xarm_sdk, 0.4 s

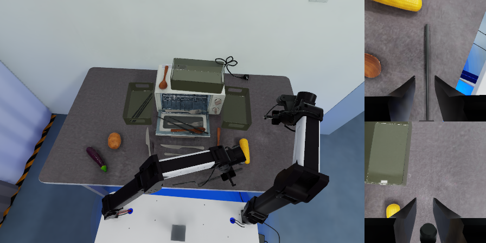R 390 -421 208, 49 0 -87, -2 -100 0, 24. L 186 -201 68, 11 -30 -95, -93 -37 1, 29. Camera -90 8 939, 52 0 -85, 4 -100 2
right.set_servo_cartesian([390.0, -420.9, 207.9, -179.8, -29.0, -1.1])
right.set_gripper_position(231)
left.set_servo_cartesian([186.2, -200.6, 67.7, 179.3, -18.8, -68.2])
left.set_gripper_position(281)

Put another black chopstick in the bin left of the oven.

right.set_servo_cartesian([389.9, -420.8, 207.9, -179.7, -29.0, -1.1])
right.set_gripper_position(234)
left.set_servo_cartesian([183.1, -202.5, 60.7, 180.1, -17.9, -69.1])
left.set_gripper_position(292)
